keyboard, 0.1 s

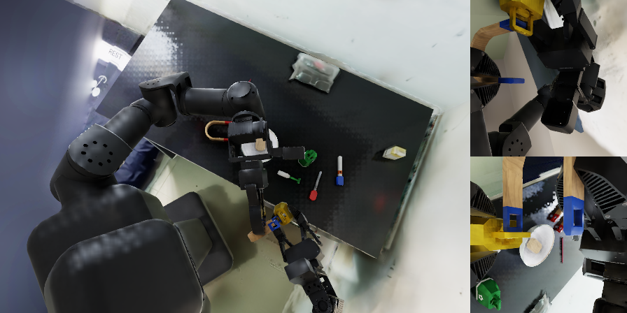R 134 687 -11, -30 48 83, 81 -34 48, 40. L 57 594 -45, 10 14 -98, -28 -95 -17, 6. Camera 808, 0 98 21, 100 0 0

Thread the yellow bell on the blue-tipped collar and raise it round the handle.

R> x40 L> d5 r2 w3 x6
